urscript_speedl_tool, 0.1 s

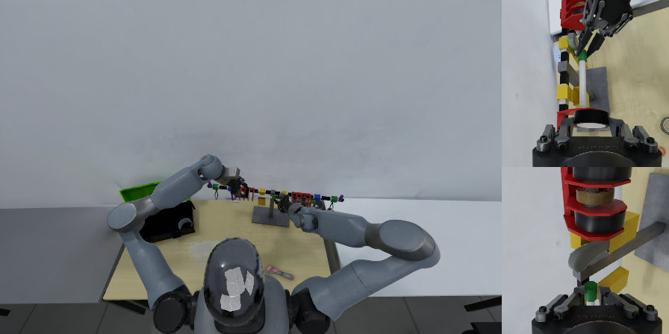R 101 939 632, -39 55 74, -10 77 -63, 18. L -48 880 627, 46 87 17, -18 28 -94, 49. Camera 1242, -2 74 68, 100 3 0

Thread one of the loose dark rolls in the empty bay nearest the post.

speedl(in_tool([0.000, 0.000, 0.000, 0.00, 0.00, 0.00]), a=5) # right
rq_move(255) # right
speedl(in_tool([0.008, -0.019, 0.013, -0.04, 0.08, -0.11]), a=5) # left
rq_move(238) # left
